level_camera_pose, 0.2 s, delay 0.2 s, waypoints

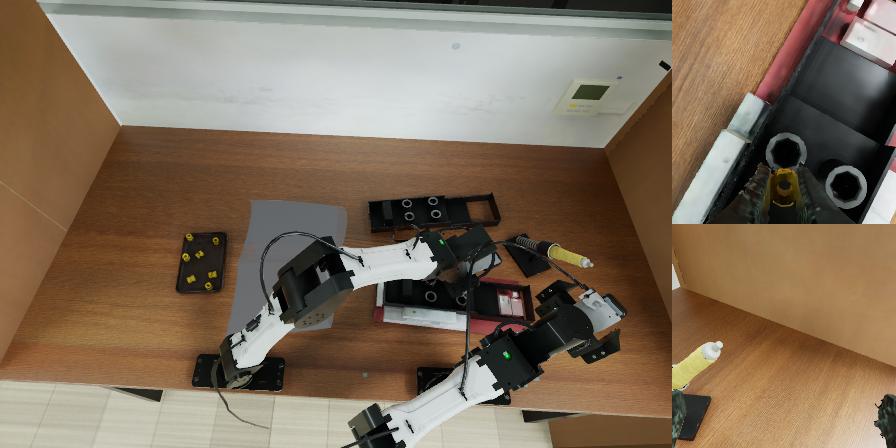R 496 679 232, 87 21 44, 45 -1 -89, 94. L 310 816 356, 49 85 19, 36 0 -93, 15. Camera 925, 1 85 52, 100 -2 0
R624670308587521544545499411094 L577704339549585519536500407015

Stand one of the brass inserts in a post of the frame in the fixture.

L577706339548586519537500407000
